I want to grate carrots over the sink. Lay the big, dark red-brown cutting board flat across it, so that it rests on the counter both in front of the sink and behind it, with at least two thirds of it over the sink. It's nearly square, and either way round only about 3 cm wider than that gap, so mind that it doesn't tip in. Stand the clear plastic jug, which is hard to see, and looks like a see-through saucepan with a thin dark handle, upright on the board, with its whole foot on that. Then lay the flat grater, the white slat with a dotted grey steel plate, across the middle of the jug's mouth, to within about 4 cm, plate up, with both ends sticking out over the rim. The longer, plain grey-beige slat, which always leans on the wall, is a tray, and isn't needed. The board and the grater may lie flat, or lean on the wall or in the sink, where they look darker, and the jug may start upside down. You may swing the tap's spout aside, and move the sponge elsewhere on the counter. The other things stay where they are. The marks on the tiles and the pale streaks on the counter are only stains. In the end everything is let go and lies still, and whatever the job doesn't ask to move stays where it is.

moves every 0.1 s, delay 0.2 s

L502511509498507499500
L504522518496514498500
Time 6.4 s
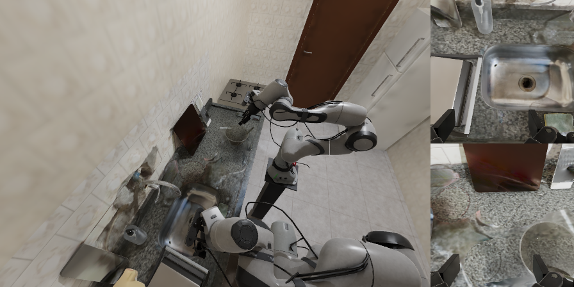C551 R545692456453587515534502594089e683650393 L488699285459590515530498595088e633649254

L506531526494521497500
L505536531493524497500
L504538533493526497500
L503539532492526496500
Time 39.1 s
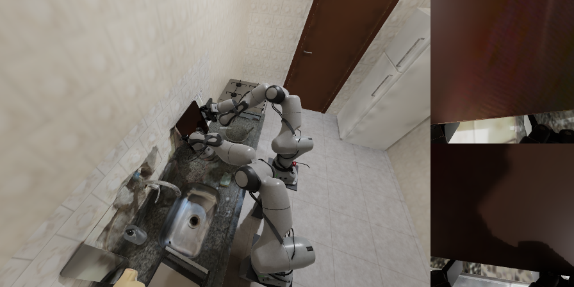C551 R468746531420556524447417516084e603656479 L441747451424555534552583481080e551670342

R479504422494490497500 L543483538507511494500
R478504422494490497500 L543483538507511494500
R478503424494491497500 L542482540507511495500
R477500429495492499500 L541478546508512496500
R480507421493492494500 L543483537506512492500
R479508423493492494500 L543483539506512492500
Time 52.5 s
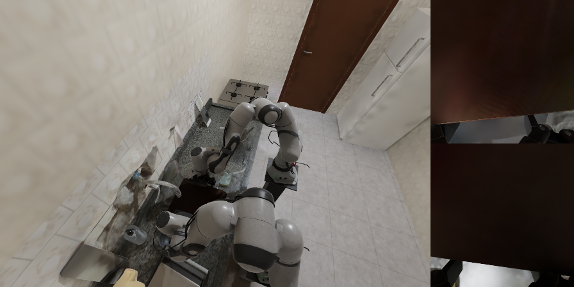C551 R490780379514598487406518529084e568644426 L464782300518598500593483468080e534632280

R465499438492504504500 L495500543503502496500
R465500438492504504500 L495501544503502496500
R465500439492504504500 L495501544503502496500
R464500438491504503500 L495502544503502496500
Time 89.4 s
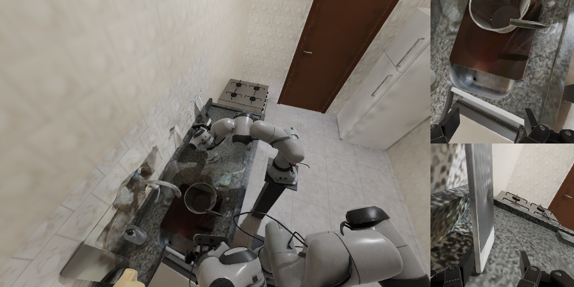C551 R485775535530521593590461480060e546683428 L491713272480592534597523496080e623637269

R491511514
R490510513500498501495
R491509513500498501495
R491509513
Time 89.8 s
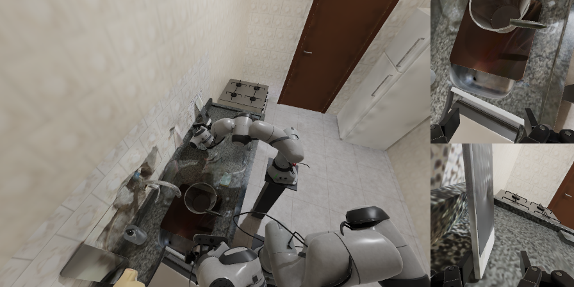C551 R486777539531521593590461479060e546685430 L491713272480592534597523496080e623637269

R492509514
R492509513
R491509511500497500460
R490508508501497500460
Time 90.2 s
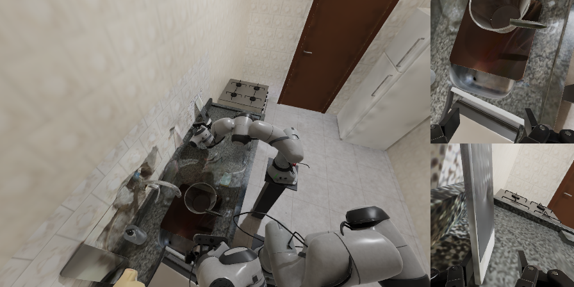C551 R487778541531522592590462479055e546686432 L491713272480592534597523496080e623637269

R490507507501497500460
R490506506501497500460
R490506506501497500469
R490505506501497500479
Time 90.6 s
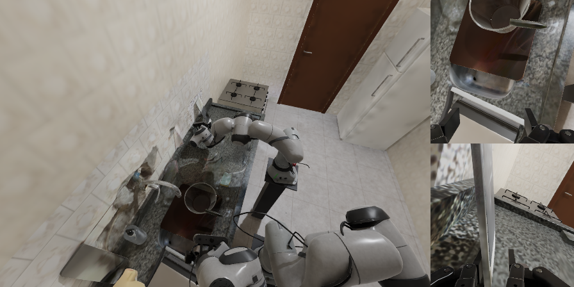C551 R487778542531522592590461479032e546687432 L491713272480592534597523496080e623637269

R492504505501498500489
R494504504501498500491
R494504504501498500491
R494504504501498500491
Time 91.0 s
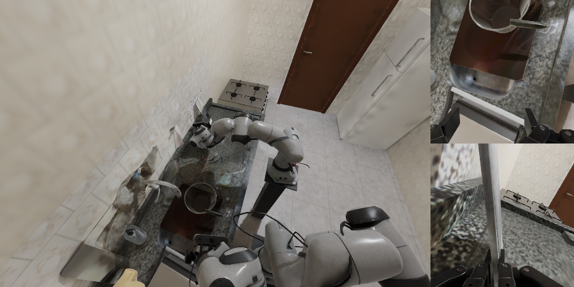C551 R486779543530522593590461480010e546688433 L491713272480592534597523496080e623637269

R494504504
R494504504
R494504504
R494504504
R494504504
R494504504
R494504504
R494504504
R494504504
R494504504
R494504503
R494504503
R503494499
R512484494
R520476484501497499491
R526468473502496498491
R527465462503494498491
R527466454503492497491
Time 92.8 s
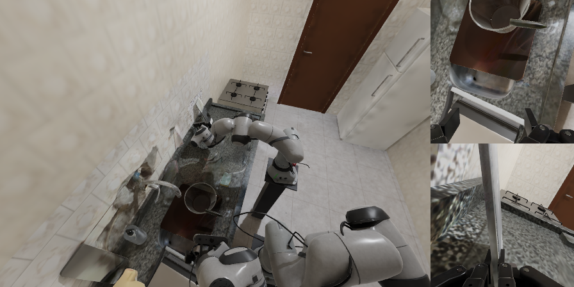C551 R488777542530521593589460480010e546685431 L491713272480592534597523496080e623637269

R525472456503492497491
R525475454503491496491
R525477453504491496491
R525477452505490495491
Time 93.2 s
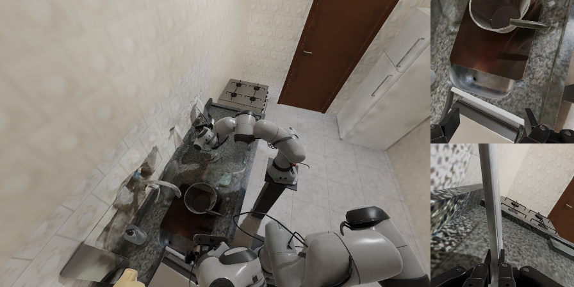C551 R493771532525518595588456485010e548674422 L491713272480592534597523496080e623637269

R521479463505493497491
R520478462505492497491
R519477461505492496491
R519475456506490495491
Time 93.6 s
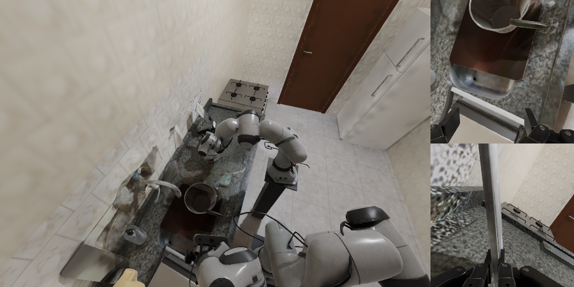C551 R497768519519514597586451491010e551667414 L491713272480592534597523496080e623637269

R517477465505492497491
R516478462506491497491
R515478460506490496491
R515478455506488494491
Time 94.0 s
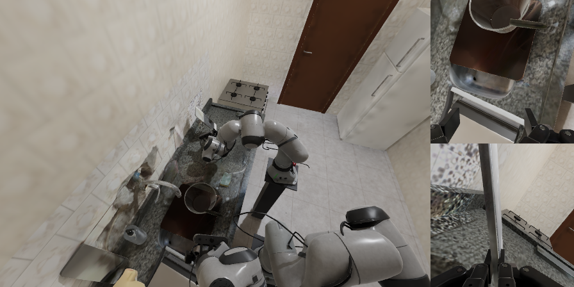C551 R499766510513510599584446495010e553662408 L491713272480592534597523496080e623637269

R513480463505491496491
R512480460505490496491
R510480459506488495491
R510480454506487494491
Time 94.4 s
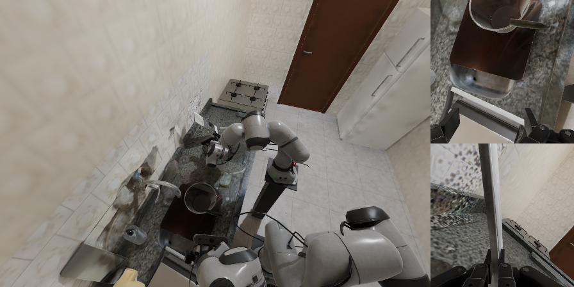C551 R502763498504505600579439500010e557658401 L491713272480592534597523496080e623637269

R509482463505489496491
R509481461505489495491
R508480460506488494491
R508479455506486492491
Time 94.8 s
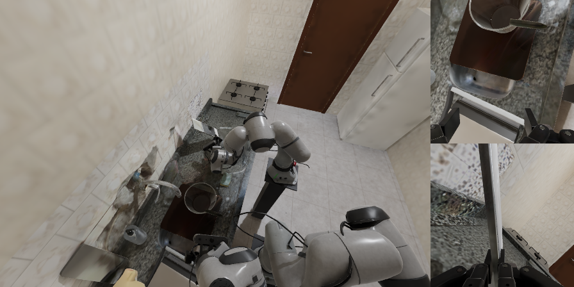C551 R503761487496501600575434504010e560656396 L491713272480592534597523496080e623637269

R507481464505489494491
R507481461505488493491
R507480460505487492491
R507479454506486491491
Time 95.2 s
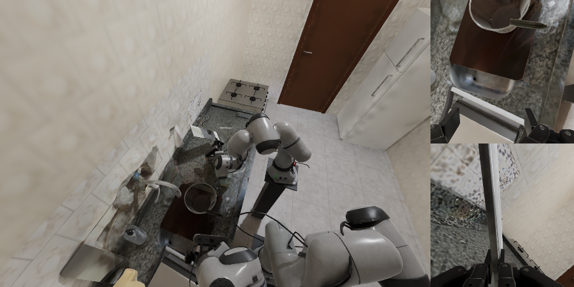C551 R504759475485497599569428508010e564653391 L491713272480592534597523496080e623637269

R507481464505489494491
R507481462505488493491
R506480460505487492491
R506479455506486491491
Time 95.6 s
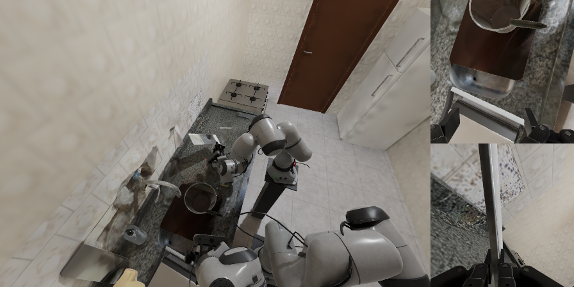C551 R505758463475494597561422511010e568650387 L491713272480592534597523496080e623637269

R506481464505488494491
R506480462505488494491
R506480461505487493491
R506480455506485492491
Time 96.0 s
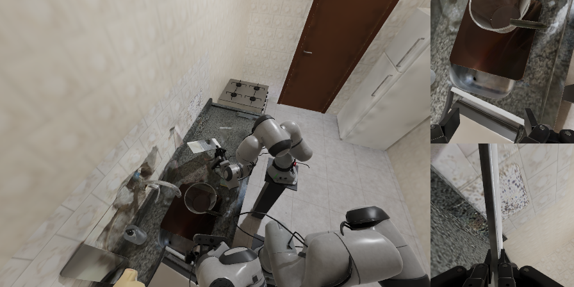C551 R506756452464493593553416513010e572648383 L491713272480592534597523496080e623637269

R506481465504488494491
R506480463505488494491
R506480461505487493491
R505479455506485492491
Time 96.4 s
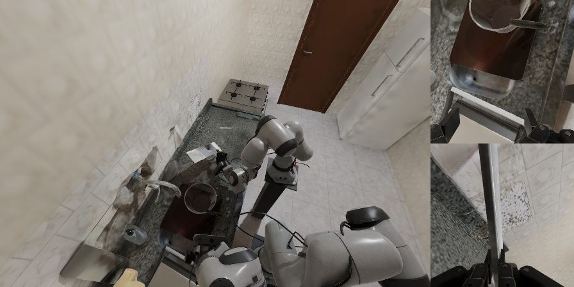C551 R507754440455492589544411515010e577646381 L491713272480592534597523496080e623637269

R505481465504488494491
R506480463504487494491
R506480461505487493491
R506479455506485492491
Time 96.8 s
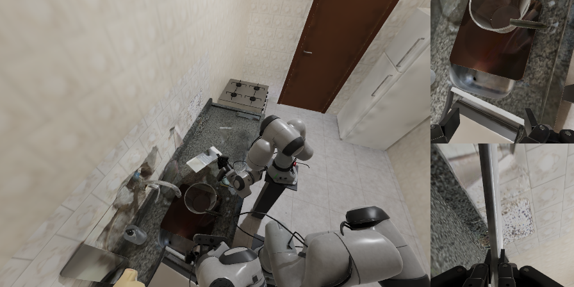C551 R507752429445493583534407515010e581643379 L491713272480592534597523496080e623637269

R506481465504488495491
R504481463504487495491
R502482461504487495491
R501482458505487494491
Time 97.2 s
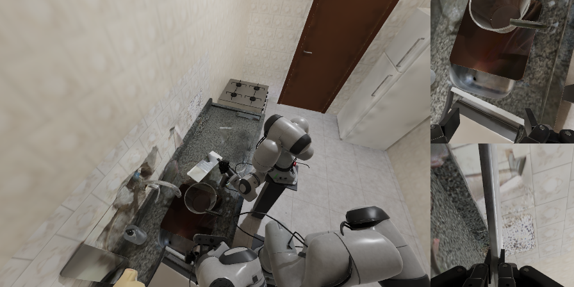C551 R508751417437495577525404513010e586640379 L491713272480592534597523496080e623637269

R498484454504487494491
R495485452504487495491
R494487457503489496491
R488490457503490497491
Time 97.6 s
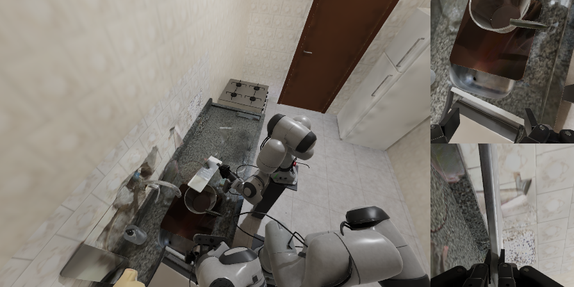C551 R507749405429497570516402511010e589638379 L491713272480592534597523496080e623637269

R484493458502492497491
R483495460502492498491
R487497471501494499491
R488500475500495499491
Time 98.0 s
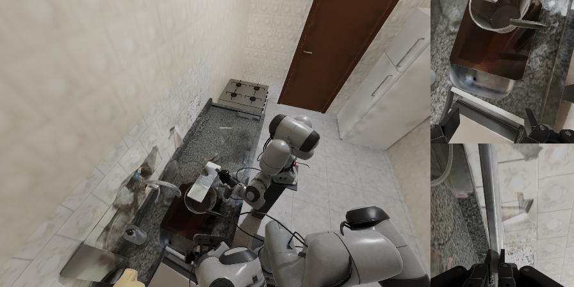C551 R505748395424498565510401509010e591637378 L491713272480592534597523496080e623637269

R489502477500495499491
R489502477500495499491
R490501478500495500491
R492501480500495500491
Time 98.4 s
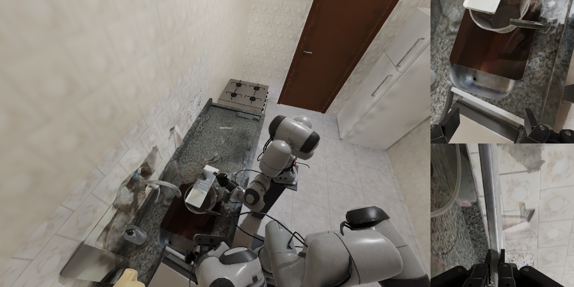C551 R502748387422499563507401508010e591638377 L491713272480592534597523496080e623637269

R493501482500495500491
R493501483500495500491
R493500484500495501491
R493500484500496501491
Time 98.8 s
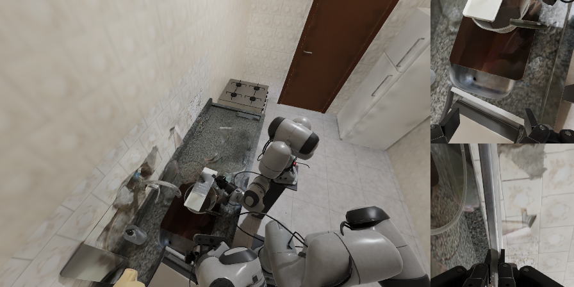C551 R500748383421500562506400507010e591639376 L491713272480592534597523496080e623637269

R495499485500496501491
R496499487499496501491
R498498490499496501491
R498498492499497501491
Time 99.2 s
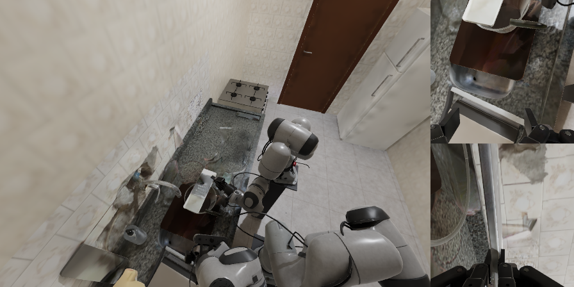C551 R498749381421500561505400506010e590640375 L491713272480592534597523496080e623637269

R499498492499497501491
R499498492499497501491
R499498493499497501491
R499498496
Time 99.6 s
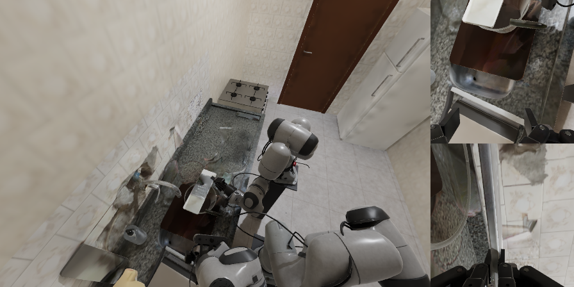C551 R498749380420500560505400507010e590640375 L491713272480592534597523496080e623637269

hold
hold
hold
R501499502
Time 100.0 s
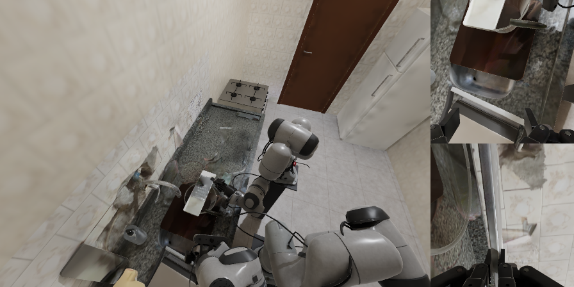C551 R498749378419500558505400507010e590640374 L491713272480592534597523496080e623637269

R501499502
R501499502
R501499502
R501499502
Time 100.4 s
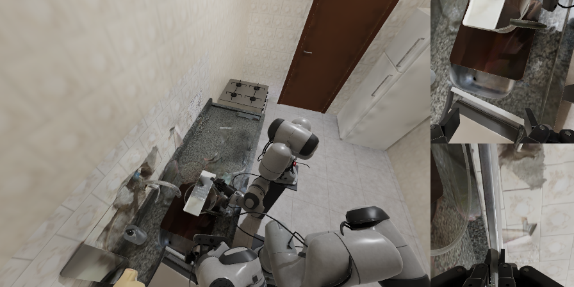C551 R498749378419500558506400507010e590640374 L491713272480592534597523496080e623637269

R501499502
R501499502
hold
hold
hold
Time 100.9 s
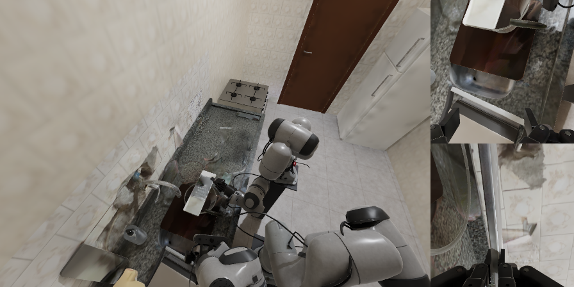C551 R498748378419500558506400508010e590640375 L491713272480592534597523496080e623637269

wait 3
R500509499502500500491
R500516498503500499491
R500517498503500499491
R499520496503500500491
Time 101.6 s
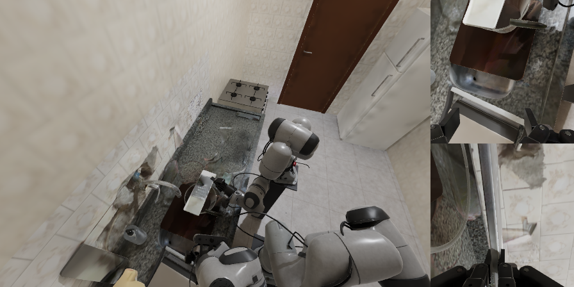C551 R498748379419500558505400507010e590640375 L491713272480592534597523496080e623637269

R498520495503500500491
R497519493
R497517493
R497515492
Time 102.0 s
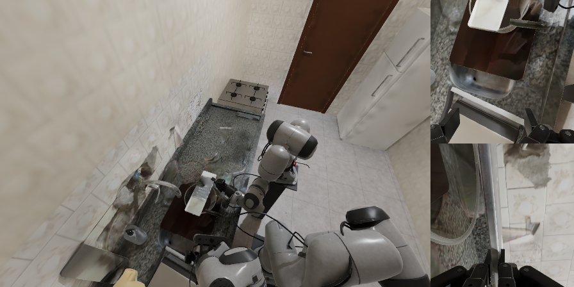C551 R499752380419500558504400505010e589642373 L491713272480592534597523496080e623637269

R497515492502500501491
R497512492
R497512493
R497512493
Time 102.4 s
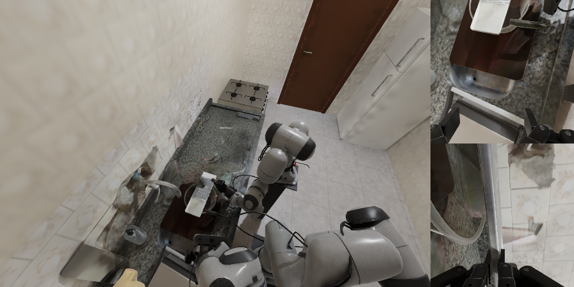C551 R499756379419500558503400505010e588644371 L491713272480592534597523496080e623637269

R498510493
R498509494
R498507494
R498506494
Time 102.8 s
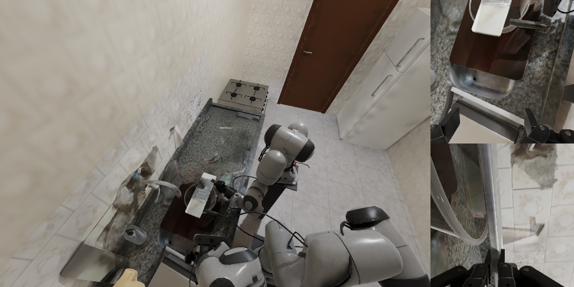C551 R498757379418500558503400504010e587645370 L491713272480592534597523496080e623637269

R498505494
R498505494
R498504494
R499502496
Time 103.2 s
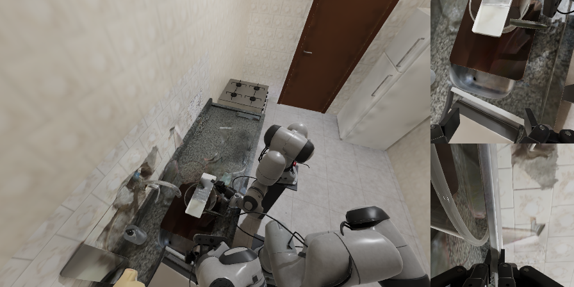C551 R498758379418500558503400504010e586646370 L491713272480592534597523496080e623637269

R501500498
hold
hold
hold
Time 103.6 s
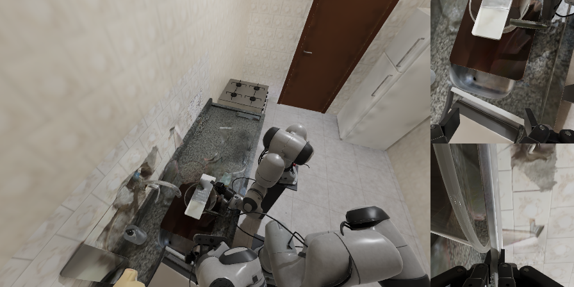C551 R498759378418498558504400503010e585648368 L491713272480592534597523496080e623637269

hold
R502500501500501500525
R502500501500501500525
R501500501500501500524
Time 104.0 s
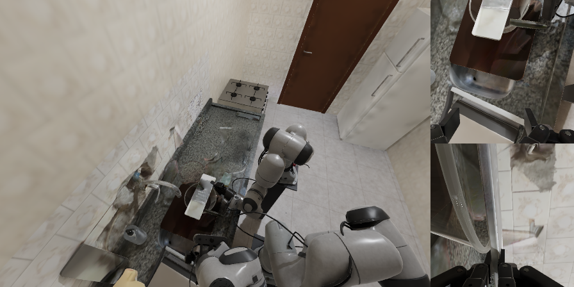C551 R498759377418498557505400503010e585648368 L491713272480592534597523496080e623637269

R501501502500500499514
R500501502
R500501502
R500501502
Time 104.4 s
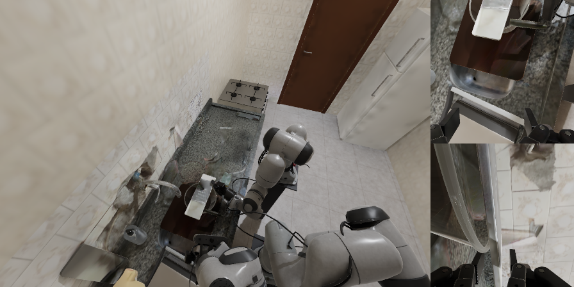C551 R498759377418498558505400504035e585648368 L491713272480592534597523496080e623637269

R500501502
R500501502
R500501502
R500501502
R500501502
R510501498
R520500493
R530497491
R537492489
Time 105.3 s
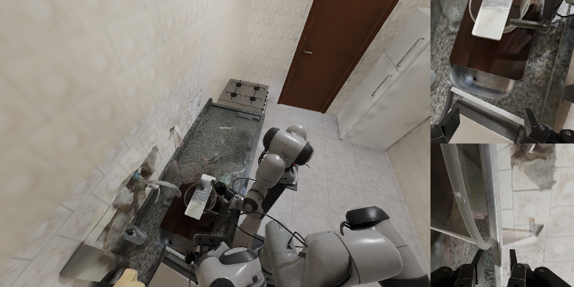C551 R498759378418498558505400503035e585648368 L491713272480592534597523496080e623637269

R540481493
R541473499
R541465505
R541460510
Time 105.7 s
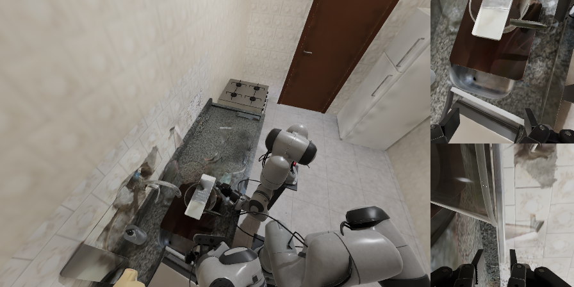C551 R508760375419500558502400502035e589646367 L491713272480592534597523496080e623637269

R530467508
R519475506
R510483503
R505489502
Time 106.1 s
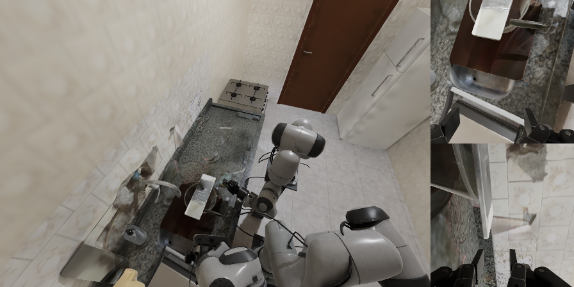C551 R518753377419499558502400502035e595640371 L491713272480592534597523496080e623637269

R504492500
R503494499
R503494499
R503495499
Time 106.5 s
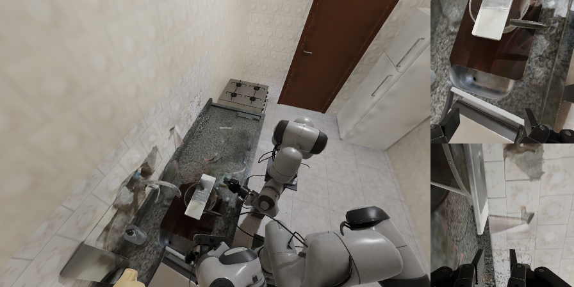C551 R519751378418499558503400503035e597638373 L491713272480592534597523496080e623637269

R502497499
R501498500
hold
hold
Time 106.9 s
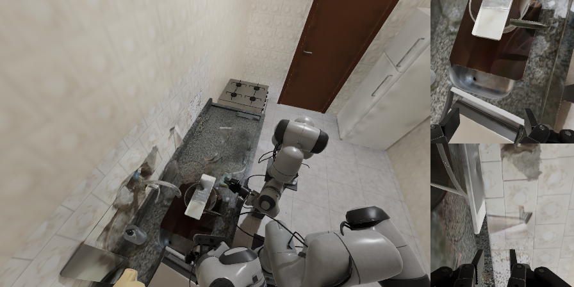C551 R520749378418499558504400503035e598637373 L491713272480592534597523496080e623637269

hold
hold
hold
hold
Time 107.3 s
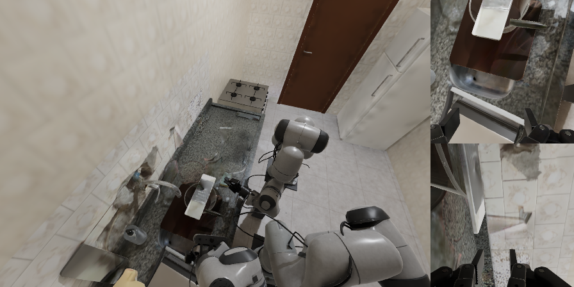C551 R520749378418499558504400503035e598637373 L491713272480592534597523496080e623637269

hold
hold
hold
hold
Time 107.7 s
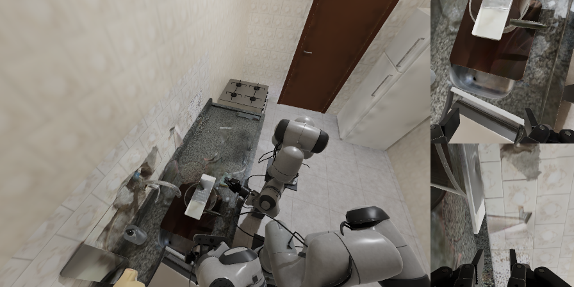C551 R520749378418499558504400503035e598637373 L491713272480592534597523496080e623637269

hold
hold
hold
hold
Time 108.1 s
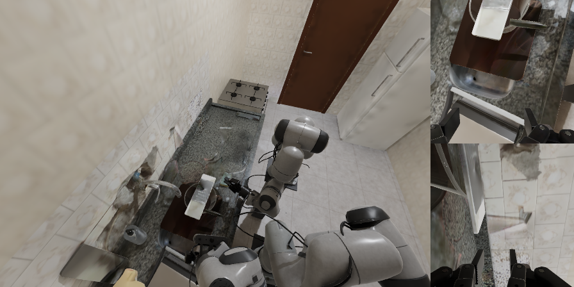C551 R520749378418499558504400503035e598637373 L491713272480592534597523496080e623637269

done
